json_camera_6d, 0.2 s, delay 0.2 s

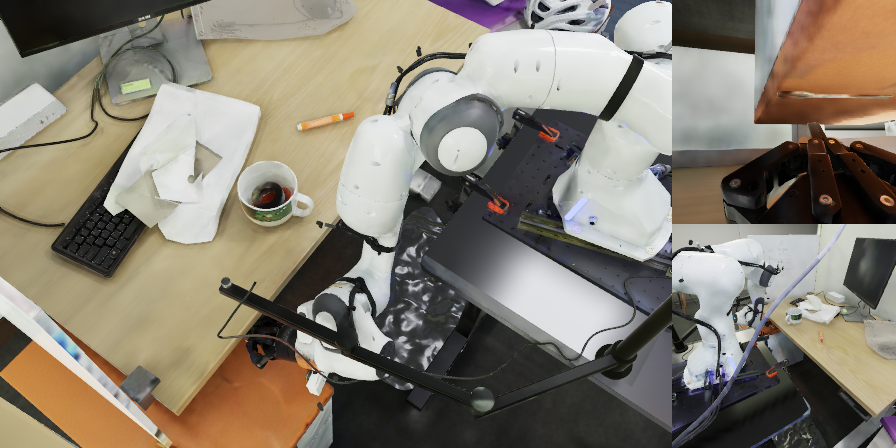R -189 224 1359, -81 -4 59, -38 79 -48, 0. Camera 1183, 0 -51 -86
{"arm": {"position": [-0.189, 0.224, 1.359], "rotation": [0.445, 0.616, 0.650, -0.385, 0.787, -0.483], "gripper": 0.000}}

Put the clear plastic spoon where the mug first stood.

{"arm": {"position": [-0.206, 0.225, 1.377], "rotation": [0.447, 0.636, 0.629, -0.449, 0.768, -0.457], "gripper": 0.000}}
